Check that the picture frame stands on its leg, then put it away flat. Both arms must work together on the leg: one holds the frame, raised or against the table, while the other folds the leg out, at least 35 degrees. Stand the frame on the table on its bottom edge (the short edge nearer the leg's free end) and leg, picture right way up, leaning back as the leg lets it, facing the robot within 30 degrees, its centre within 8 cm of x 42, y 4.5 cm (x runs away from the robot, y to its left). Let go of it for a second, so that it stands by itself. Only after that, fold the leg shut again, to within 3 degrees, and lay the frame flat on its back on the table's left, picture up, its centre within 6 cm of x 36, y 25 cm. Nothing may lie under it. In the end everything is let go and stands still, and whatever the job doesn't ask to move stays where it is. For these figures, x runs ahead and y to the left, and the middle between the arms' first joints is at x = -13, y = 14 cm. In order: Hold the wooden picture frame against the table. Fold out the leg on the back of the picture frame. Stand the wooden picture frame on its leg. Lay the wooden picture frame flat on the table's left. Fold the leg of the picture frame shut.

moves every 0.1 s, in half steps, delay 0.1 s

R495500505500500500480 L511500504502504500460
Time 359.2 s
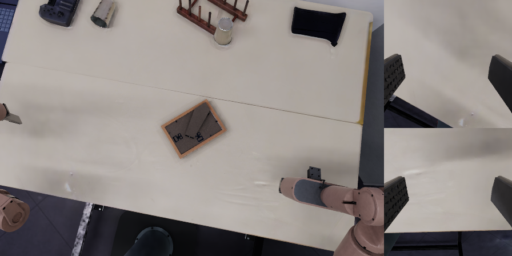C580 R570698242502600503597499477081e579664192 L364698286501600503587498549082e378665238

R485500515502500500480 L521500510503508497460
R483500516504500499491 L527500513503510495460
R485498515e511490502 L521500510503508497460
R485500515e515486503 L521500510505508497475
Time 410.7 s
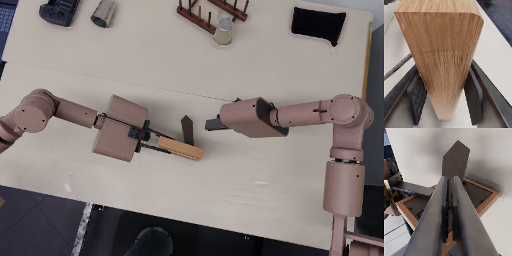C580 R508687285428569504567571481002e570640212 L484693271584547474470501405028e360661249

R479522498 L499498496506502499490
R480522500 L499498496506504499490
R478522501 L499500496506504499490
R484516499 L501500496
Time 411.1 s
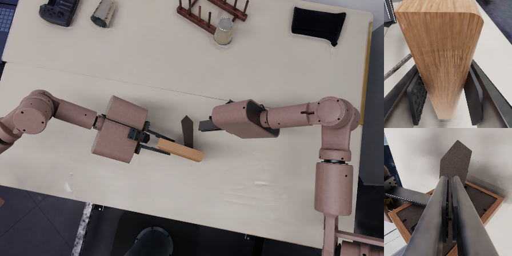C580 R504691285428569504567571481002e568643212 L484693270584547474467505406028e359661249

R483518495
R483520495
R480524494
R480522494
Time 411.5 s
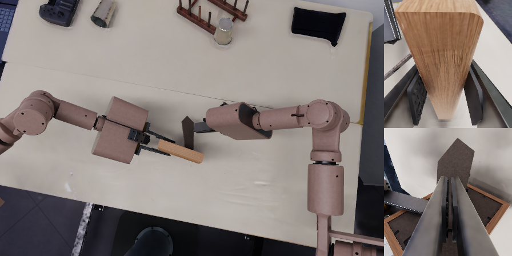C580 R500695284428569504567571481002e566645211 L484693270584547474467506406028e359661249

R480522492
R482520494
R482520492
R483520489
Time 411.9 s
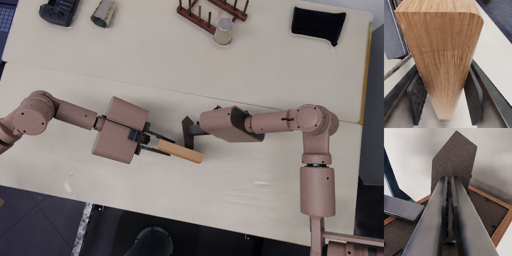C580 R497699283428569504567571481002e565649210 L484693270584547474467506406028e359661249

R483518489
R486516491e489510498
R488514492
R489514494
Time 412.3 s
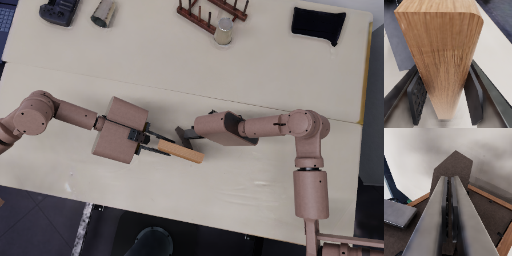C580 R494703280428570504568571481002e564651209 L484693270584547474467506406028e359661249

R491510494
R491508494
R492508493
R494508493
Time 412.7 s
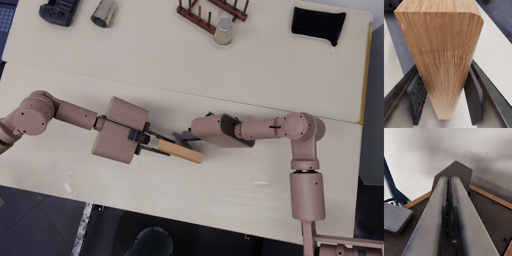C580 R492704280428569504568571481002e563653208 L484693270584547474467506406028e359661249

R494508493
R494506493
R495506495
R495504497
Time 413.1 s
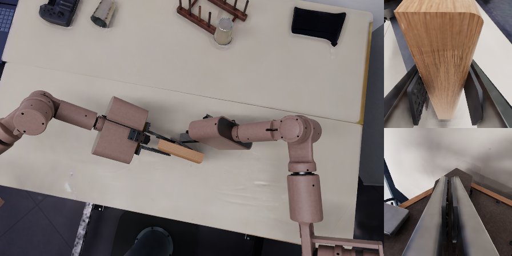C580 R491705278428569504567571481002e563655207 L484693270584547474467506406028e359661249

R495504497
R495504495
R497504497
R497504497
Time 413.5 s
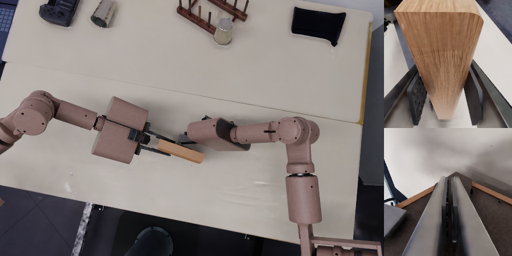C580 R490706278428569504567571481002e563656206 L484693270584547474467506406028e359661249

R497504497
R497502497
R497502497
R497502495
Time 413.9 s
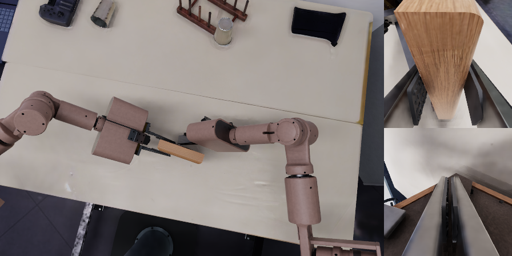C580 R489706277428569504568571481002e563656206 L484693270584547474467506406028e359661249

R497504495
R497504497
R497504497
R497502495
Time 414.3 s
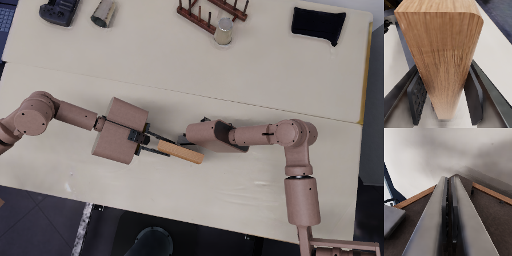C580 R489707277428569505568571481002e563657205 L483693270584548473467505406028e359661249

R497502495
R499502496
R499502496
R499502496
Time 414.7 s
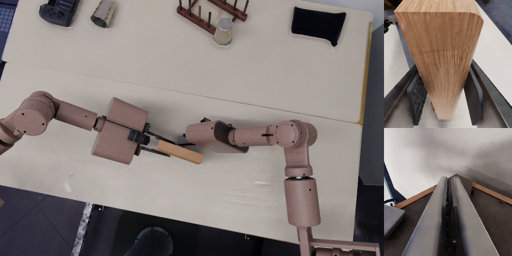C580 R489707277428569505568571481002e563657205 L483694270584548473467505406028e359661249

hold
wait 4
R509496502
R516488509
R514490507
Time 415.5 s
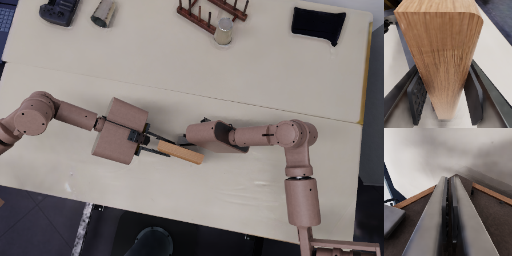C580 R490706277428570504568571481001e564656206 L484693270584547473467505406028e359661249

R516488507 L496500501498498500490
R520484508 L492500502494498501490
R521482512 L490500502495496503490
R521482512 L490500502495496503490
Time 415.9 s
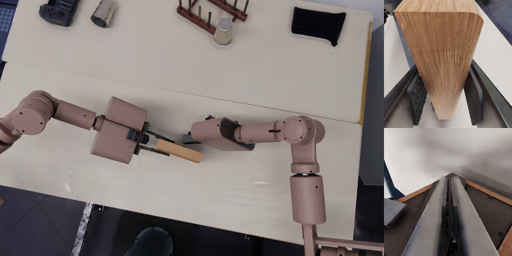C580 R494704278428570504568571481001e565654207 L483693271584547474469503405028e358661249

R522482510 L490500502494496501490
R516488507 L494500501
R515488503 L493500504494498501490
R518484500 L488500502493496504490
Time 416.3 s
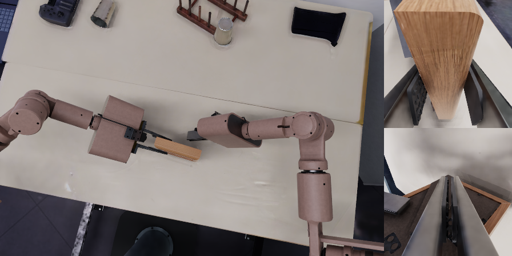C580 R497701279428570504568571481001e566651208 L481693271584547474471500404028e357661249

R525482501 L484500503491494504490
R525482503 L485498505490494502490
R525482503 L485500505490494502490
R525482501 L485500505491494504490
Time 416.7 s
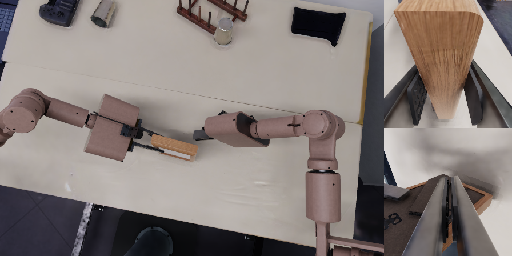C580 R502697280428570504568571481001e569650208 L478692272584547475475493403028e354661249

R520486500 L488500502493494504490
R520486500 L488500502492494502490
R522484499 L487500505490494502490
R524482499 L487500505491494504490
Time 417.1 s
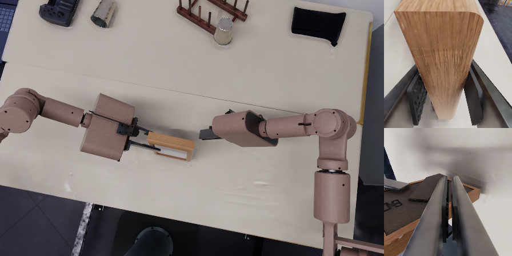C580 R506695279428570504568571480001e571648208 L476692273585548476480486403028e352662249

R524482499 L486500503493496504490
R524482497 L487500505492496502490
R524482497 L487500505490494502490
R524484499 L487500505491494504490
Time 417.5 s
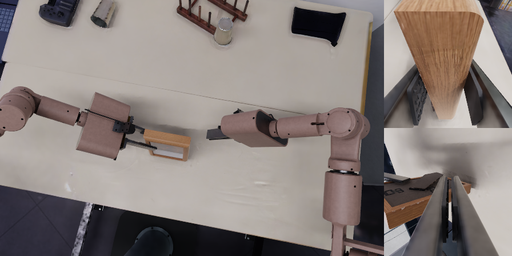C580 R511691279428570504568571480001e574646208 L473692274585548476484480403028e350662249

R516488501 L490500502495496503490
R516488499 L488500502490494502490e497508495
R520486498 L483500506486492503490e492508493
R524482499e505488503 L481500506487490505490
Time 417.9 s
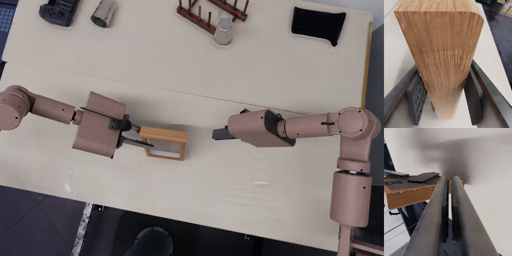C580 R515688278428570504568571481001e576645207 L470692275585548477489473404028e348662249

R524482499 L481500506487490505490
R518488498 L485500505491494504490
R508494498 L481500506487492505490
L475500507481488506490
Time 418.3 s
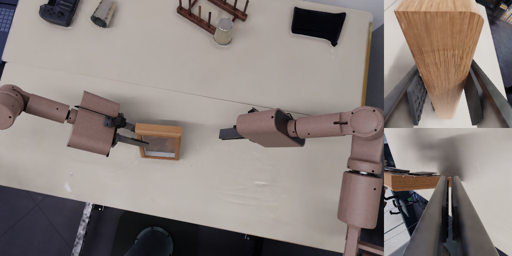C580 R518686278428570504568571481001e577643207 L467692277584549478497463407028e345662248

L471500510479486507490
L471502510479486507490
L471504510479486507490
L473502510479486507490
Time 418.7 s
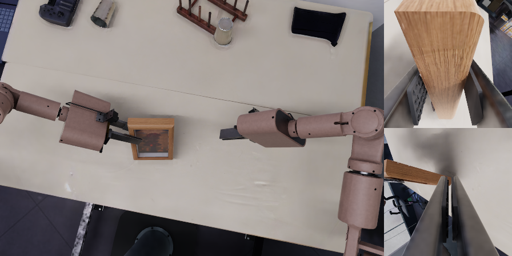C580 R518686278428570504568571481001e577643207 L461692279584549479508450414028e342662248

L473504510479486507490
L473504510477486507490e489506494
L477504507481488506490e492506493
L477504507479486507490
